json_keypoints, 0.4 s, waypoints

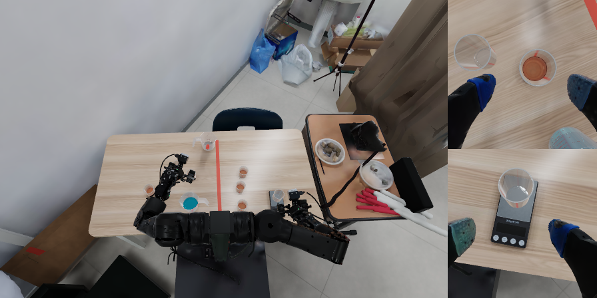R 181 -322 144, 64 11 -76, 18 -98 0, 70. L 366 166 124, 53 -23 -82, -41 -91 0, 70. Camera -171 5 1276, 50 -3 -87, -3 -100 2
{"right": {"points": [105.0, -335.7, 235.9, 173.4, -278.0, 144.2, 189.2, -366.3, 144.3]}, "left": {"points": [302.1, 194.0, 221.5, 347.5, 125.0, 123.5, 384.0, 207.1, 123.8]}}

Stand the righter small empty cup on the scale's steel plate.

{"done": true}
